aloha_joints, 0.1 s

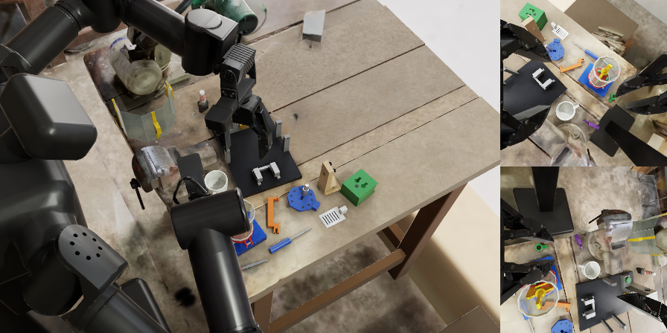R joints -52 -59 36 -147 -83 88 7, 284 -102 134, 11 43 -89, 98 -22 2, 35. L joints -99 29 -95 -96 15 13 -76, 451 -12 172, -6 -23 -97, -61 78 -15, 84. Camera 103 -640 1211, 27 47 -84, 87 -49 0
[-1.732, 0.507, -1.651, -1.683, 0.259, 0.228, -1.328, 0.82, -0.907, -1.022, 0.625, -2.569, -1.442, 1.536, 0.126, 0.34]

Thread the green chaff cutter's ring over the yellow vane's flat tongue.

[-1.732, 0.507, -1.651, -1.683, 0.259, 0.228, -1.328, 0.82, -0.948, -1.121, 0.814, -2.616, -1.180, 1.416, 0.328, 0.34]
